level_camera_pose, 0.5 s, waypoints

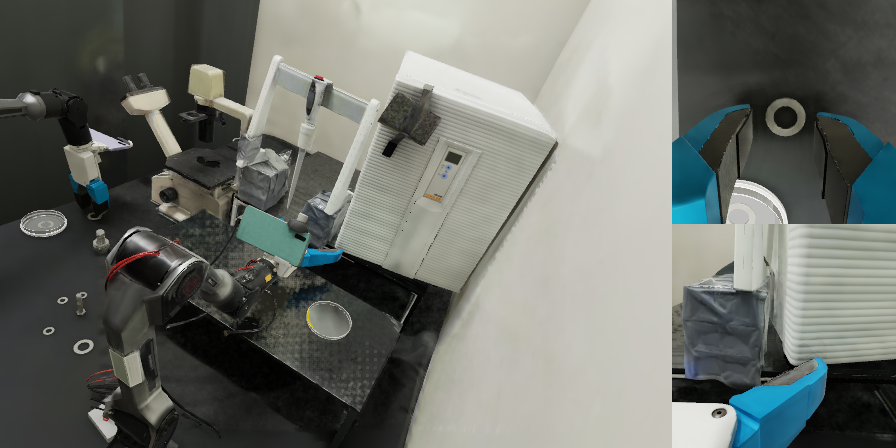R 97 569 786, 44 6 89, 90 -1 -44, 157. L -516 752 934, 5 99 15, 93 1 -37, 44. Camera 782, 15 54 83, 96 -27 0
R524642446544506589590499456157 L371688484505599515593501463044

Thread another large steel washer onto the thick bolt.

L371693484504599512593501462044
